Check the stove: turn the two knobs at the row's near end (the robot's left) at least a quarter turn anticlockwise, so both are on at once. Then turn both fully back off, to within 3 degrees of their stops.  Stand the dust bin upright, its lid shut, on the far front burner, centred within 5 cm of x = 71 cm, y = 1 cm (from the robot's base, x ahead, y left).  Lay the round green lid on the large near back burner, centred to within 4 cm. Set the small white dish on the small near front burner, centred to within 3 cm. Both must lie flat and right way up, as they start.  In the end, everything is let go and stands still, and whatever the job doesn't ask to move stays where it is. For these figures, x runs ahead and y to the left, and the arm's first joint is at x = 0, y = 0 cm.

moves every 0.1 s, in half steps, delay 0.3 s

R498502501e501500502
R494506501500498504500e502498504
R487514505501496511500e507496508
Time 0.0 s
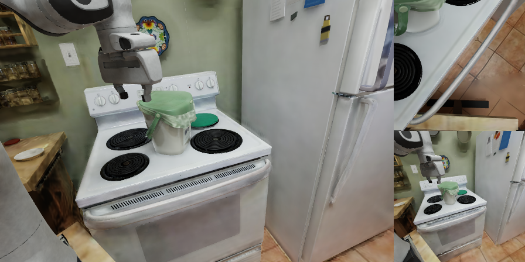C525 R457529375503600500582498443079e388444281

R478522505503494519500e511492512
R466534509504490528500e516488521
R458544511505486534500e523484529
R450554513506484540500e532480537
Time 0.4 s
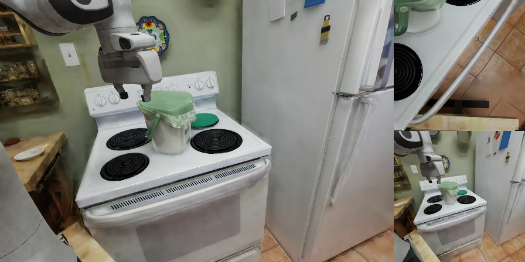C525 R456529375502600501582499443078e388444281

R446560518509482545500e536478544
R441560521512482551500e541476550
R437560523515482553500e546476555
R437558526519484556500e550476557
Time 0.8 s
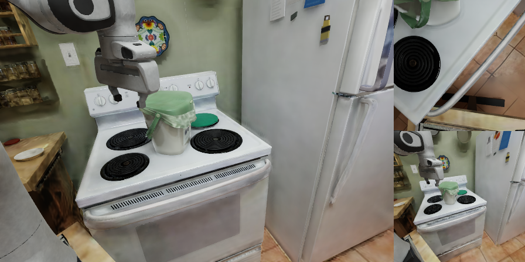C525 R451533377488599505585513448078e390443283

R437556530524486556500e551478561
R437552535530488554500e555480563
R437548539534492554500e556482565
R441544542539496551500e557484567
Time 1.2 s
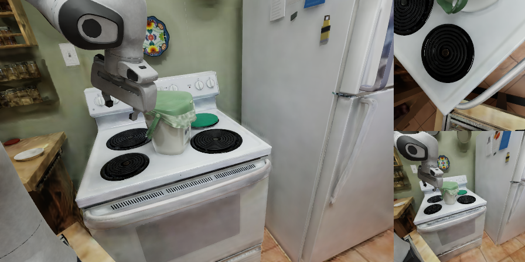C525 R441539381463592512582538457078e394441288

R447540545543500549500e559486570
R455538547546506546500e560488572
R466538550547510540500e561492574
R476538552549516535500e562494576
